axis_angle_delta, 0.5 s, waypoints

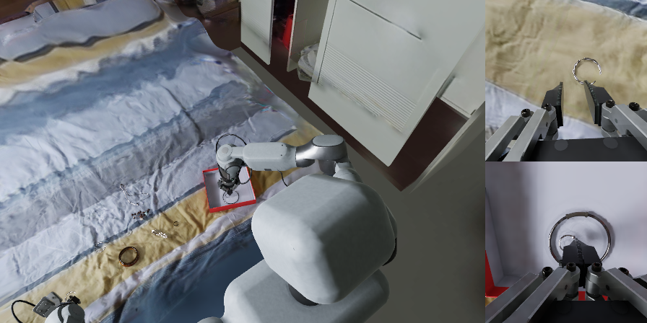R 524 -142 25, 0 1 -100, -34 -94 -1, 2. L 462 580 49, 48 21 -85, 41 -91 1, 23. Camera -45 176 1228, 47 -32 -82, -56 -83 0

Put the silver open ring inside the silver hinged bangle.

right position: 0.4 -0.9 -0.8; rotation: -0.65 -0.36 -0.67 0.8; gripper: 0.0
left position: 0.0 0.0 0.0; rotation: -0.15 0.85 -0.50 0.1; gripper: 2.2
